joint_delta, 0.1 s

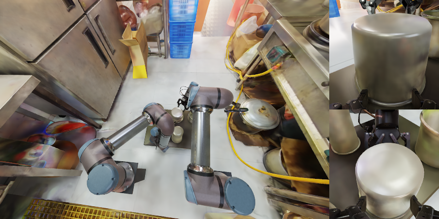R joints 88 -13 60 -107 -70 31, 651 -80 161, -45 36 -82, 62 79 0, 74. L joints 50 13 91 -251 -88 -180, 549 6 80, 66 -51 -55, -61 -79 -1, 74. Camera 61 -18 1204, 48 10 -87, 9 -99 -6

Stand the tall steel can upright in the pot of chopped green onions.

R518431592471508517499 L500500511487501500499
